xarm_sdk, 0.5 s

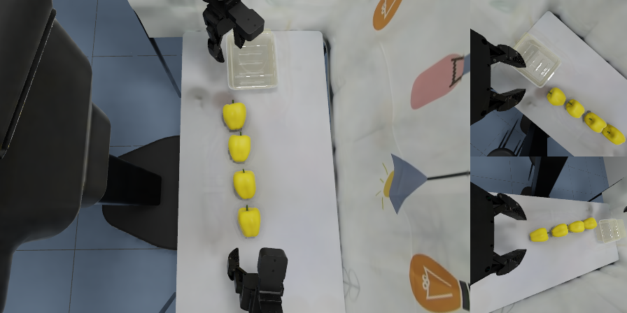R 295 -211 157, -4 43 -90, 99 -11 -10, 79. L 240 350 165, 9 -11 -99, -76 -65 0, 59. Camera 256 -98 889, 0 19 -98, 100 -1 -1
right.set_servo_cartesian([294.6, -211.3, 157.2, -173.7, -24.9, 81.1])
right.set_gripper_position(637)
left.set_servo_cartesian([240.4, 350.2, 165.4, 179.9, -8.0, -49.5])
left.set_gripper_position(478)

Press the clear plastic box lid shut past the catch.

right.set_servo_cartesian([294.5, -211.2, 157.1, -173.7, -24.8, 81.0])
right.set_gripper_position(640)
left.set_servo_cartesian([242.3, 349.4, 167.2, 180.3, -8.4, -49.8])
left.set_gripper_position(482)
